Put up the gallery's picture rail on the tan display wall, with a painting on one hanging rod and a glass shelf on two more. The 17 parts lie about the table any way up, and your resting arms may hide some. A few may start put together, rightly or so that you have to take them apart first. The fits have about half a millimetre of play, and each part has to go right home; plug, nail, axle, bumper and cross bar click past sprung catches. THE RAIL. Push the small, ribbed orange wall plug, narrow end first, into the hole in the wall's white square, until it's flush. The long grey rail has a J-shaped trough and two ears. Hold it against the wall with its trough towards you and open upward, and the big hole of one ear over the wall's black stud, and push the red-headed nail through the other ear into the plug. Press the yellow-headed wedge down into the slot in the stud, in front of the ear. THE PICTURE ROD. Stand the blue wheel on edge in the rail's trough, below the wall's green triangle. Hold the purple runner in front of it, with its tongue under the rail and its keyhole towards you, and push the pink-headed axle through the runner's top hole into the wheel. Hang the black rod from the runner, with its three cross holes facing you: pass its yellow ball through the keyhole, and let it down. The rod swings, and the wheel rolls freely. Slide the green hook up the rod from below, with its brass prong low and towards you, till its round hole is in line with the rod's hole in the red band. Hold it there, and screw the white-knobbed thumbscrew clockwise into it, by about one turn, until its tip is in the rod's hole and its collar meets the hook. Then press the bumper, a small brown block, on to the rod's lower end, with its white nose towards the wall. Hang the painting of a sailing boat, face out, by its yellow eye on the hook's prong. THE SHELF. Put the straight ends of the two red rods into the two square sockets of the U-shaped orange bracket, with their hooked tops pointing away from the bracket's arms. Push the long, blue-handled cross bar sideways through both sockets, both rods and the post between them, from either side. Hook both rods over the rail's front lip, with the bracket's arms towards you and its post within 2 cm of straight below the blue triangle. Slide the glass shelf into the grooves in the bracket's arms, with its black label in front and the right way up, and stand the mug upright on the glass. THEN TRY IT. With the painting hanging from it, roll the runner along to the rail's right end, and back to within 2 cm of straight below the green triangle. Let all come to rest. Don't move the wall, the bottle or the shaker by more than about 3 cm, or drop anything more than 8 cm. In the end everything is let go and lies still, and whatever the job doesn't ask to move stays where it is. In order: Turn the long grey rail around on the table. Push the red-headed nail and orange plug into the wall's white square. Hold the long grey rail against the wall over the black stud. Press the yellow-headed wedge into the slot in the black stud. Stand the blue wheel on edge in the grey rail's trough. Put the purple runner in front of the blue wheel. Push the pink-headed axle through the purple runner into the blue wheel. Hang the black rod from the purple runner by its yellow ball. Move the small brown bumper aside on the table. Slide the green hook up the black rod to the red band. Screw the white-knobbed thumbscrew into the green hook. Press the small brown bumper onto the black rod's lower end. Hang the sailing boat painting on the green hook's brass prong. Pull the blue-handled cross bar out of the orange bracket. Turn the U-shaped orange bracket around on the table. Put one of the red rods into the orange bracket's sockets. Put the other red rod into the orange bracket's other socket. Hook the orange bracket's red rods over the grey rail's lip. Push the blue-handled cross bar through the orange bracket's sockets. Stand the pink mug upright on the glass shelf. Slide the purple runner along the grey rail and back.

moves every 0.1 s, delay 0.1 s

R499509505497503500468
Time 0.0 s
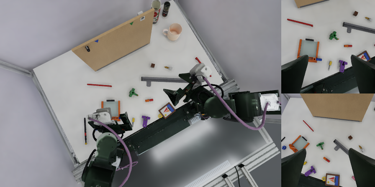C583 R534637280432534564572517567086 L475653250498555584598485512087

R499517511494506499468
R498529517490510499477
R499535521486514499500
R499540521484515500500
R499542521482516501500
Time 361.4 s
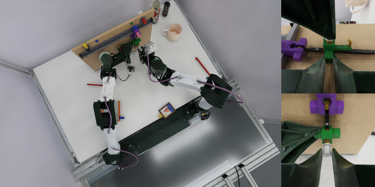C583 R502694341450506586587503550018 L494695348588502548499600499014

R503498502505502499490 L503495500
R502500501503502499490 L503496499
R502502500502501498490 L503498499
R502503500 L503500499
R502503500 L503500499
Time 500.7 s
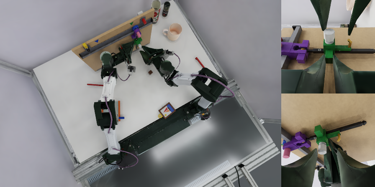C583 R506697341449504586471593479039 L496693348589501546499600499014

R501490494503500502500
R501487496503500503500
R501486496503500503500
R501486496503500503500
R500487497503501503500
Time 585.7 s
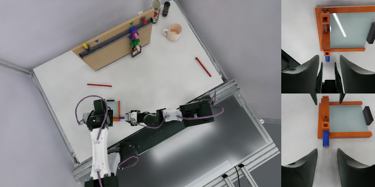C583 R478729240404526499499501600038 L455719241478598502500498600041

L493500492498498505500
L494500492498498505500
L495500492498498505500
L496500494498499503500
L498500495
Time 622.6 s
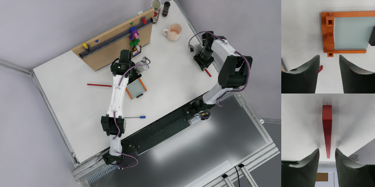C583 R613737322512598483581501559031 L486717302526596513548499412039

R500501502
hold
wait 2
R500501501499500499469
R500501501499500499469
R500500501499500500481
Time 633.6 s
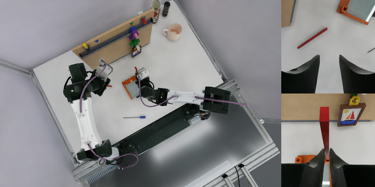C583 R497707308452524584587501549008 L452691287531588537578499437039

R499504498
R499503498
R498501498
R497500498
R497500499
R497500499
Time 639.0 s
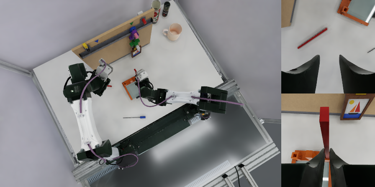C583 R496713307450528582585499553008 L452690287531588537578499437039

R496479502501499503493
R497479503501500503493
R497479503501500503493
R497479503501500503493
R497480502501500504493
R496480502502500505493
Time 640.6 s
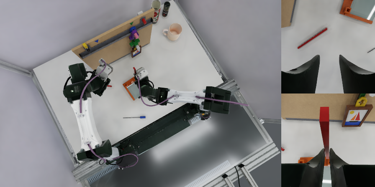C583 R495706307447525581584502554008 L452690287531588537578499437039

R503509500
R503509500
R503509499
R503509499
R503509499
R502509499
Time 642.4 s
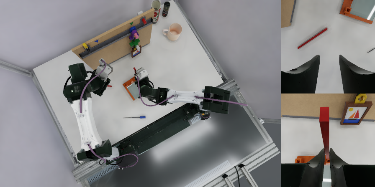C583 R496708307449527581584500554008 L452690287531587537578499438039

R501496500 L530515497499490489500
R502495499500498500493 L538519497499487486500
R502495499 L545522497499486483500
R503494498499497501493 L546522498499484482500
R502492498499497501493 L536516501500487485500
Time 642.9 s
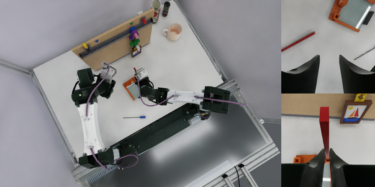C583 R496709307449528581584499554008 L462696283537584539584487448039

R503492497499496501493 L534515506500486484500
R502492498499495501493 L534517509499485482500
R501491498499496502493 L535521514497484479500
R500489499499496503493 L535522520496485478500
R499490499500497502493 L529519533496485477500
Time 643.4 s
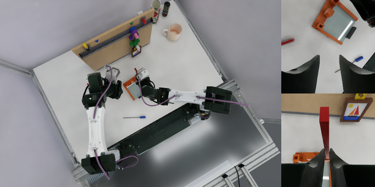C583 R497710307447529580583499555008 L475702283547577544588466465039

R499490499500497502493 L522521538495486478500
R499490499500498502493 L517524533493489482500
R499491500 L514522529493491484500
R499493500 L512513527496493486500
R499497501 L511508527498494488500
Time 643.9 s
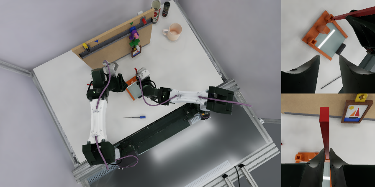C583 R497707306445528579582501557008 L481708293555569546582447481039

L510508524499496490500
L509509517499497493500
L508509514499498494500
L508509514498498494500
L507511514498499494500
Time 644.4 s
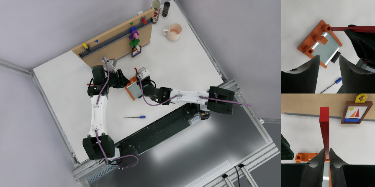C583 R497707306445529579582500557008 L482709298559565548579440486039

L507513515497499494500
L507513514498498494500
L507511512498499495500
L506509509499499496500
L505509507
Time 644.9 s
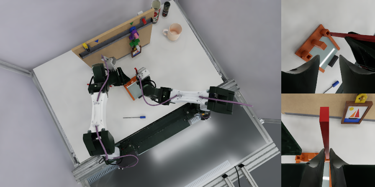C583 R497707306445529579582500557008 L483710301561563548575435489039

L504509506
L504509505
L504510505
L503509504
L502506503
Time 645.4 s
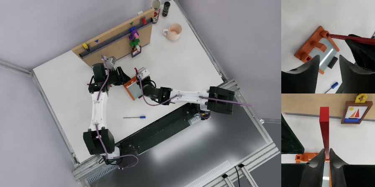C583 R497707306445529579582500557008 L484712302562562548574434491039

L502501502
L502498501
L502498500
L501498500
hold
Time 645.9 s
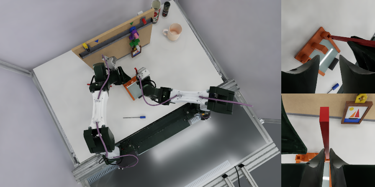C583 R497707306445528579582500557008 L484713302562562548574433490039

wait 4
R500503500501501501493
R500506500
R500505500
R500503500
R501500500502501502493
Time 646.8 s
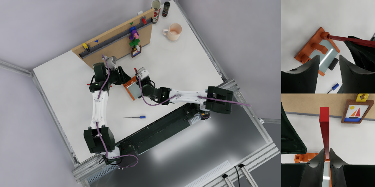C583 R497709307446529579582500557008 L484713303562562548574433490039

R501499500502501502493
hold
R502501499
R502502499
R503504499
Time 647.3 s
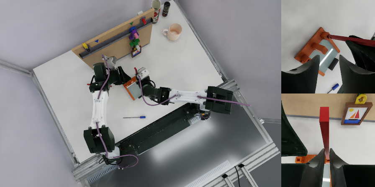C583 R497707307446526580583501556008 L484713303562562548574433490039

R503504499
R501503499
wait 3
R499500498
R499500497500499501493
R499500497
R499500497
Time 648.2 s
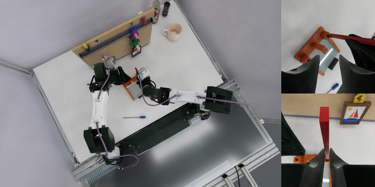C583 R497708307446526580583500556008 L484713302562562548574433490039

R499499498
R499499498
hold
hold
hold
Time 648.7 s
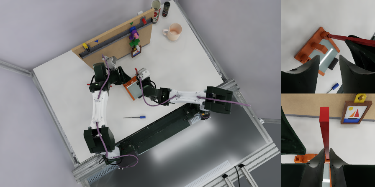C583 R497708307446526580583501556008 L484713302562562548574433490039

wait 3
R500500501
hold
R500501501
R501502501
R501502502
R501503501
R500503502
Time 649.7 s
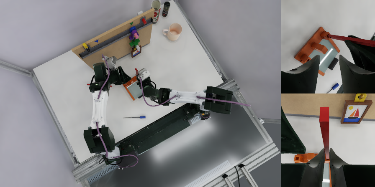C583 R497709306446526580583501556008 L484713302562562548574433490039

R500504502
R500506502
R500507502
R500509502
R499509502
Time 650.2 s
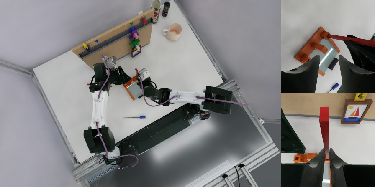C583 R498710306445525580583501556008 L484713302562562548574433490039

R499508502
R499506502
R500504501
R500503501
R500503502
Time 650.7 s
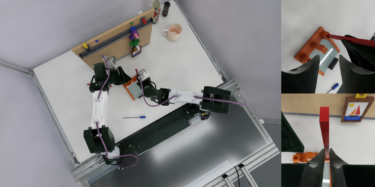C583 R497711306445525580583501556008 L484713302562562548574433490039

R500503501
R500502501
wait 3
R499504500 L496504500502502505493
R499508500 L492507500503504509493
R499511500 L486513500505507514495
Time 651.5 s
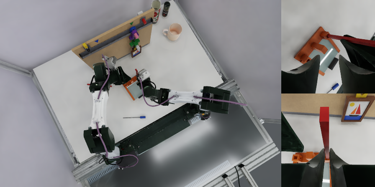C583 R497713306445526580583501556008 L484713302562562548575434489033

R499512499 L480517501506509519500
R499507499500500500514 L475523500506511523500
R499502500 L473528499505513526500
L471532497503515527500
R500499501500500501491 L469535496502516528500
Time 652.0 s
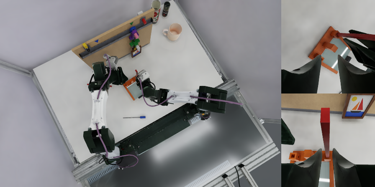C583 R497716306445526580583500556021 L478714303553570548585454473033

R500499500500500500504 L468537494500517528500
R500500500500500500505 L467540492498517528500
R500500500500500500508 L467539491497518528500
L467537491497518527500
R506498491 L467535491496519527500
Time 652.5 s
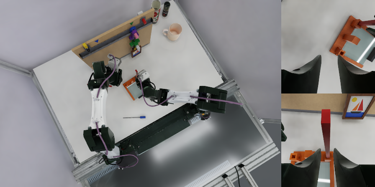C583 R497716306445526580583501557023 L469719302540581544587481455033

R512495482 L467533490495520526500
R518492476 L467531490494521526500
R519484472 L467530489493522525500
R515483482500503503500 L467528488491522525500
R512489493500504502500 L468527488491522524500
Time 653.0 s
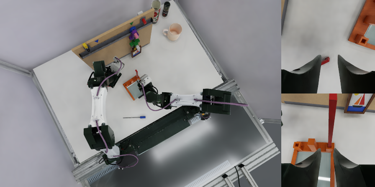C583 R500715299443526578580499559023 L461722302528588538578503437033

R510497501499505500500 L468526487490523523500
R509501502499504499500 L468525486489523523500
R508500501499504499500 L469524486487524522500
R507499501500503500500 L468522486487523522500
R506498501 L469521485486524521500
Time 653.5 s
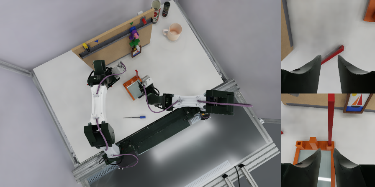C583 R502714298444526579581500558023 L452724300514594530557517420033

R503497500 L470520484485524521500
R501497500 L470519485484524520500
R500498499 L471519485483524520500
L471518485482525519500
L472518484481525519500
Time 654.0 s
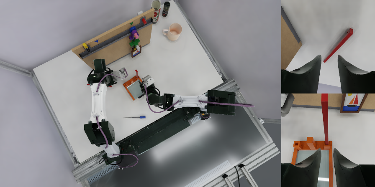C583 R503713299446526580583500556023 L444724299498598520527520406033

L473518484481524518500
L474519484480523517500
L476522485481520514500
L479525486483517512500
L482526486485513509500
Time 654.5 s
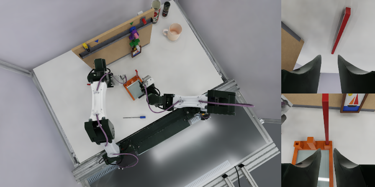C583 R503713298446526580583500556023 L439724298488598512502512401033

L484527486487509507500
L485530485487505506500
L486533485488503505500
L486535484488502504500
L487533484489502504500
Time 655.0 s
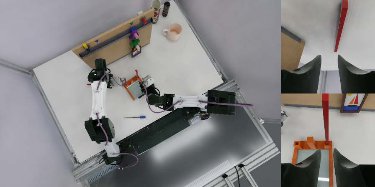C583 R503713298446526580583500556023 L437725298484598510492509401033

L488530484489501504500
L489528484489500503500
L489527485490500503500
L489527485490500503500
L490526485490500503500
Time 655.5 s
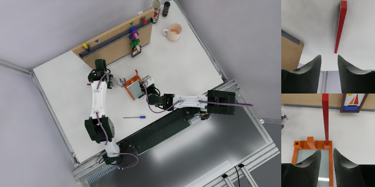C583 R503713298446526580583500556023 L436727298483598509491508401033

L491524485490500503500
L494516489493500502500
L497505494497500501500
L500498497
L500496499
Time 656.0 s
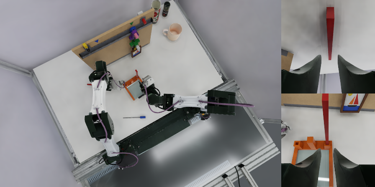C583 R503713298446526580583500556023 L433734295480598501491499400033

L501497499
L501496500
L501496501
L501496501
L501496501
L501496501
L501496501
L500496501
L500499501
L499503501
L498506501
L497508501501501501500
L496507503
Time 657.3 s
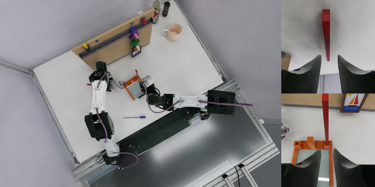C583 R503713298446526580583500556023 L433735294480598500491498400033

L496508504
L496507505
L496507504
L496507503
L497506502
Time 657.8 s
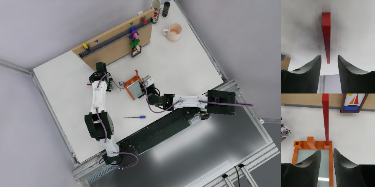C583 R503713298445526580583500556023 L433736294480598501491499400033

L497505502
L498505502
L498504502
L498504502
L498504501
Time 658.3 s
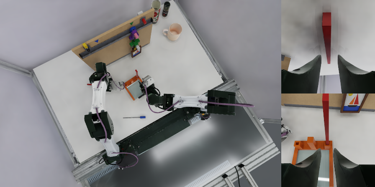C583 R503713298445526580583500556023 L432737294480598502490500400033

L498504501
L499504500
L500504500
L500504499
L500504499
L500504499
L501504499
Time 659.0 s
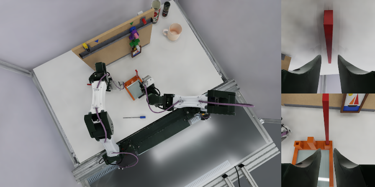C583 R503713298445526580583500556023 L432737295479598502490500400033

L501503500
hold
hold
hold
hold
L500499501500500500468
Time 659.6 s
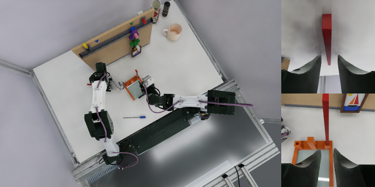C583 R503713298445526580583500556023 L432738294479598501490499400033

L500499501500500500468
L500499501500500500480
L500499501500500500494
L500499501500500500493
L500499501500500500493
L501489501
L502479501
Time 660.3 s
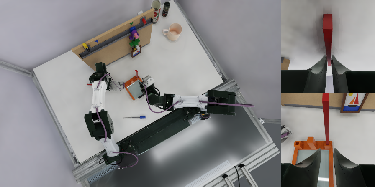C583 R503713298445526580583500556023 L432738295479598501490499400008

L502469501
L502464499
L502470497
L503477496
L503483496
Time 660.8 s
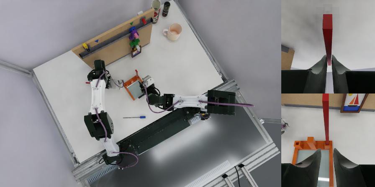C583 R503713298445526580583500556023 L432732296480598501490499400008

L502484497
L502484500
L502484501
L502484501
L501485502503500501493
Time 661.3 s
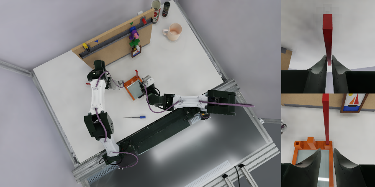C583 R503713298445526580583500556023 L432731294480598499490497401008

L501488502
L500495502
hold
L500504499
L500504499
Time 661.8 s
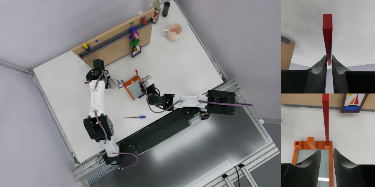C583 R503713298445526580583500556023 L432727295479598502490500400008

L500504499
L500504499
L501504499
L501504499
L501504499
L500504499
L500504499
R498504502496499504500 L503500501502497501493
R496507503492498508500 L504496503505494502493
R495511504488496513500 L508491504510489504493
R494512505485495516500 L509486505513486506493
R493512505483495519500 L510480507518482507493
R491509503482494521500 L510472510522480507493
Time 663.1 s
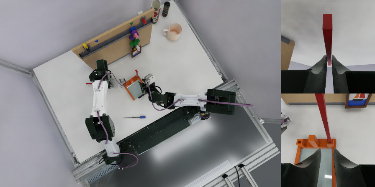C583 R503717299440528575580513559023 L435727295475597504499504400008

R491507500481493522500 L509468511525479506493
R491506499481492522500 L509468510526478506493
R493505497480492521500 L509470509526478504493
R493503496480491521500 L510472509526478504493
R495502494480491521500 L511473508527478502493
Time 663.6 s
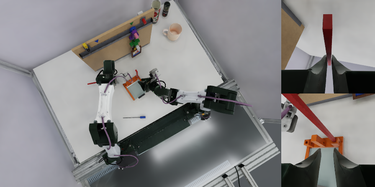C583 R502719299429528564569543558023 L440719297466592520520527406008

R497502493480491521500 L511472508528478501493
R500500491480490520500 L512472508529478500493
R501497490479490520500 L512470508529479499493
R503493489479489520500 L512471508530479498493
R504490488480489520500 L513472507530480497493
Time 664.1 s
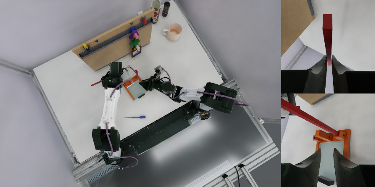C583 R504720297417524551551571549023 L447711299458584535541552425008

R505491487481489518500 L513473507531480496493
R505491487482489517500 L513474507531480495493
R502491490488492512500 L514476508531480494493
R500493493492494509500 L514479508532481493493
R498494496496496505500 L514483508532481492493
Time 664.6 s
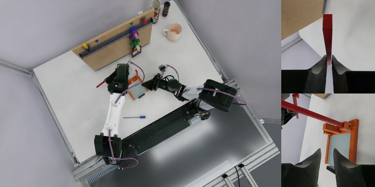C583 R507718293410518539534586539023 L454706299454575548557566451008

R498496499498498504500 L514485507532482492493
L514485508533482491493
R500500503 L514485509534483490493
R500502503 L514484508534483488493
R500502502 L514483509534483487493
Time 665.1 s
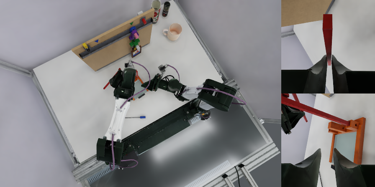C583 R506717293408516537530587538023 L460707298451566558568570478008

L515482509535484487493
L515483508535484486493
L515484506534485486493
L514482506534485485493
L514480506534485484493
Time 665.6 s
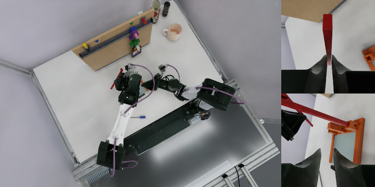C583 R506717293408515537530588538023 L466707297450555567578562508008

L514480505534486483493
L514480504534486482493
L513480502534487482493
L512480502533487481493
L512479501533488481493
